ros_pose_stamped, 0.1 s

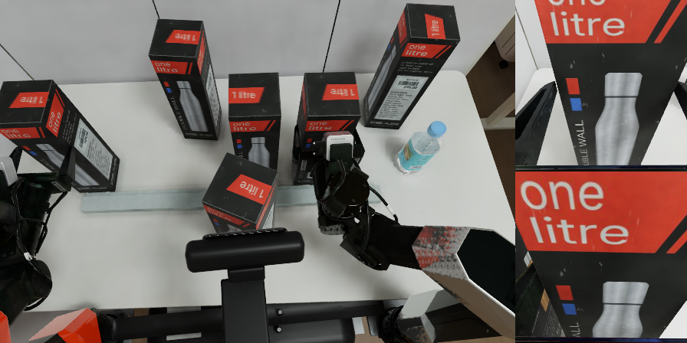R 332 -152 222, 100 1 -6, 1 -100 0, 94. L 305 366 222, 100 1 -7, 1 -100 0, 94. Camera -2 -32 790, 41 1 -91, -2 -100 -2
right_pose: {position: {x: 0.3321, y: -0.1525, z: 0.2222}, orientation: {x: -0.727, y: -0.004, z: -0.687, w: 0.001}}
right_gripper: {position: 0.0940}
left_pose: {position: {x: 0.3050, y: 0.3665, z: 0.2219}, orientation: {x: -0.731, y: -0.003, z: -0.682, w: 0.001}}
left_gripper: {position: 0.0936}

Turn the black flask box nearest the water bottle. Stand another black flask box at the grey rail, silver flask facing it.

right_pose: {position: {x: 0.3222, y: -0.1536, z: 0.2252}, orientation: {x: -0.724, y: 0.001, z: -0.690, w: 0.002}}
right_gripper: {position: 0.0942}
left_pose: {position: {x: 0.2873, y: 0.3660, z: 0.2273}, orientation: {x: -0.725, y: -0.004, z: -0.689, w: 0.004}}
left_gripper: {position: 0.0942}
